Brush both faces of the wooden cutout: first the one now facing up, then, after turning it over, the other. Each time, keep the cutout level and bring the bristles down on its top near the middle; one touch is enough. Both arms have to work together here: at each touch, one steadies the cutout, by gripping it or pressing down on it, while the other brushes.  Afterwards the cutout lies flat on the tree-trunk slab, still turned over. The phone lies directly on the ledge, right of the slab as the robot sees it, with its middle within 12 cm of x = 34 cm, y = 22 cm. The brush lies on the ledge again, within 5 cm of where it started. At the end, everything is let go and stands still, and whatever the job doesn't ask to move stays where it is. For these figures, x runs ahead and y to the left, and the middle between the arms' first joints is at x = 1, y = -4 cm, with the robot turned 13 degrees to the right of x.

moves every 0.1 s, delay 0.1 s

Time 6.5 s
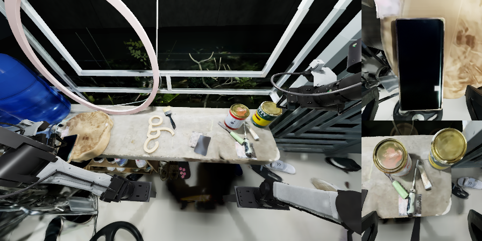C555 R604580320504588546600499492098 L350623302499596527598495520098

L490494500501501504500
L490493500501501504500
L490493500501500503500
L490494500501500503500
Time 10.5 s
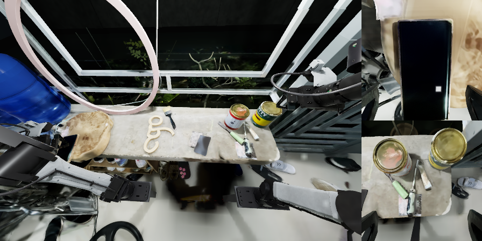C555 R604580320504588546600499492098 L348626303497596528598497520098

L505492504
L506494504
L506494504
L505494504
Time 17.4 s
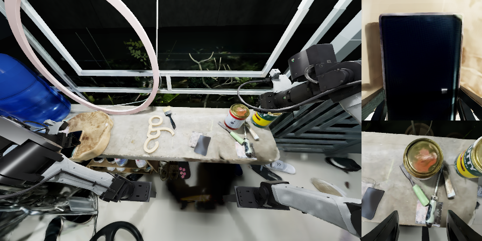C555 R583589326498587548600500503053 L359634309501596527598495517077

R466511510504500500500 L530483509502500504490
R478508507502502500500 L518480509503500506490
R478510508502503500500 L517480509503499506490
R473512512502502500500 L520482509503499506490
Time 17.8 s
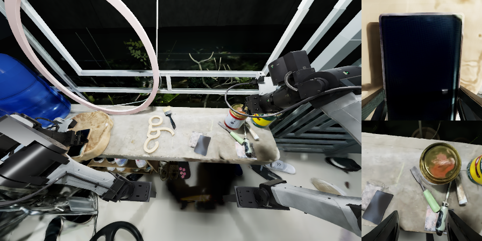C555 R573592328496586551600500507053 L369634311502596526599494515077

R465517513502500500500 L527483510502499505490
R478513509 L517482508503499505490
R478513509501502500500 L516483507503498505490
R473512512503502500500 L519484508503499505490
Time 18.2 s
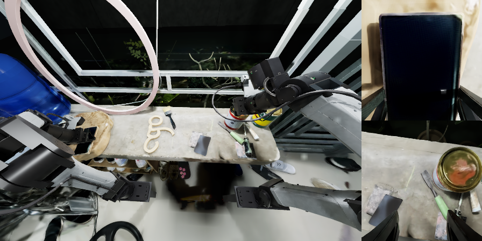C555 R563596331494585553599501510053 L377633315502596526599494514077

R464517513502500500500 L527485510502499505490
R476515509 L517484509503499505490
R477514509501502499500 L516484508503498505490
R472512512503501500500 L519485508503498505490
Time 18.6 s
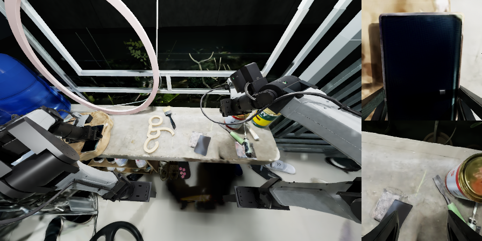C555 R553600334492584554599501513053 L385633317503597526599494512077

R464516513503500500500 L526486510503499505490
R476514509 L517485508504499505490
R476513509502501499500 L516485508504498505490
R472511512503501500500 L519486509503498504490
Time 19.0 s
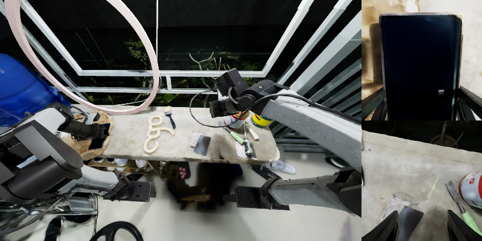C555 R543604337490583555599501516053 L394633320502597525599495511077

R464515513503499500500 L526486511503499504490
R474510510 L516486508504498504490
R473505512504500501500 L515487507504497504490
R468502516506500502500 L518488509504497505490
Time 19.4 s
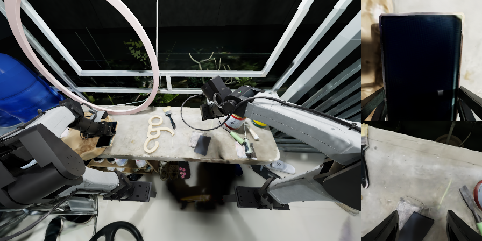C555 R534611339489583554598499520053 L402633323503597525599495509077

R459505518506499502500 L525489511504498504490
R470502513504500501500 L516488508504498504490
R471502513505500501500 L510494506504497504490
R467501516506500503500 L509500506504497505490
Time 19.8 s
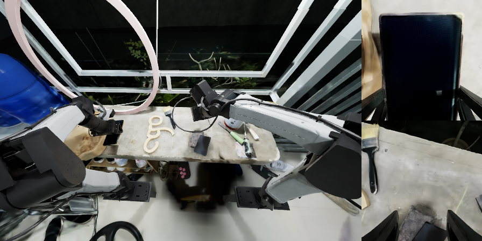C555 R524616342488582555597499523053 L410634326503597525600495508077

R459506518506499503500 L514505507503498504490
R471505513504500501500 L509499505503498503490
R472506513504500501500 L503504504504498503490
R468506516506499503500 L500511504504498504490
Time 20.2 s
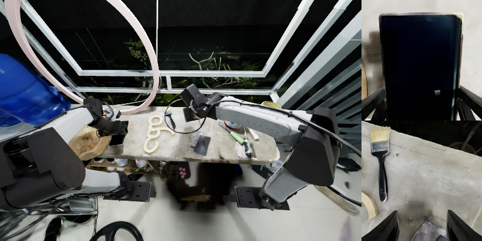C555 R514621345486581556596499527053 L415638328502597525600496508077

R460510518507498503500 L502518503502499503490
R471509511504499501500 L501511501
R472511511504499501500 L498513501
R469510515506499502500 L496516502502499503490
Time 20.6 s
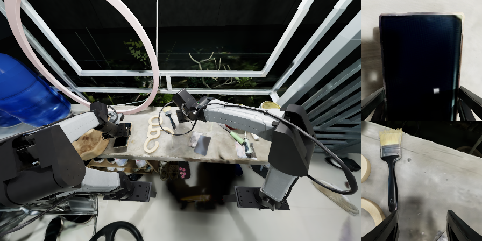C555 R505626348483580558596499530053 L417645328501596527600496508077

R465512517506498502500 L496519502501500503490
R473512511504498500500 L497514500
R476509510504498500500 L497507501
R477503511505498501500 L496501504502500503490
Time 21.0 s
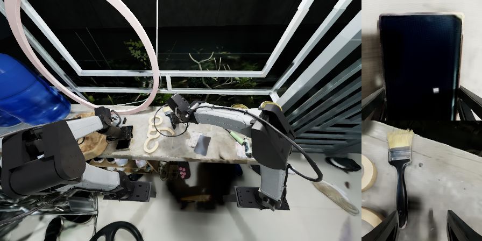C555 R497634351481579559595499532053 L417653328501597526600496508077

R476502511505498502500 L496500504502500503490
R479503509505498501500 L496500503502500503490
R482503508504499501500 L496501501
R484501507504499500500 L497502501
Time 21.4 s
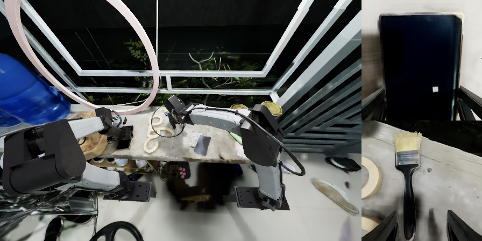C555 R493636353479577560594500533053 L416653328501596527600497508077

R484499507504499501500 L497503500
R484499507504499501500 L497504500
R485499507504499501500 L498505499
R485500507504499500500 L498506498
